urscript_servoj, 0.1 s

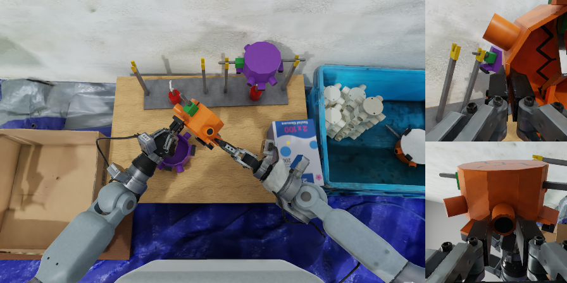R joints -68 41 -11 107 107 -9 -34, 371 -2 413, 52 84 16, 23 5 -97, 23. L joints 79 -47 -7 -105 -52 -23 19, 445 90 406, 76 -63 15, -64 -69 33, 3. Camera 143 1 1184, 28 1 -96, 0 -100 -2
servoj([-1.1897, 0.7083, -0.1957, 1.8710, 1.8728, -0.1541, -0.5890]) # right
rq_move(197) # right
servoj([1.3816, -0.8253, -0.1136, -1.8353, -0.9059, -0.3994, 0.3358]) # left
rq_move(246) # left

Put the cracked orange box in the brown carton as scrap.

rq_move(255) # right
servoj([1.3809, -0.8243, -0.1146, -1.8411, -0.9062, -0.3949, 0.3294]) # left
rq_move(255) # left
